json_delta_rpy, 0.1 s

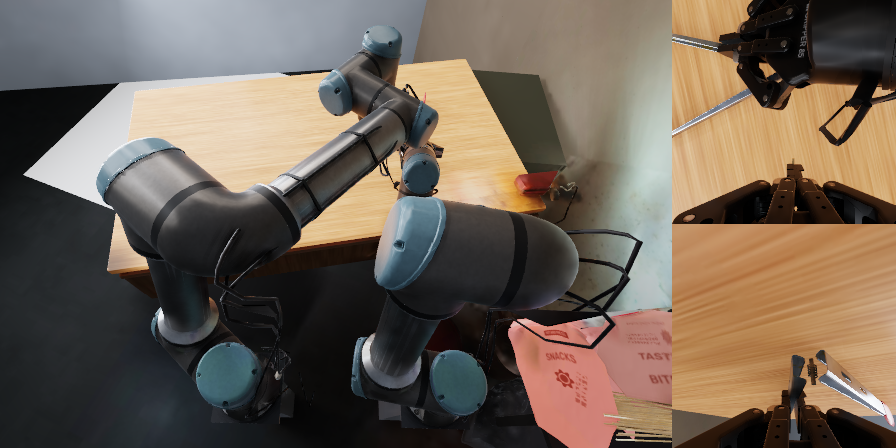R 622 -200 22, 82 -17 -55, 20 98 0, 8. L 554 -56 57, 0 0 -100, -100 4 0, 1. Camera -93 27 783, 50 0 -87, 2 -100 2

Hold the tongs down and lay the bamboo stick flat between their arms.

{"right": {"grip": 0.00}, "left": {"grip": 0.00}}
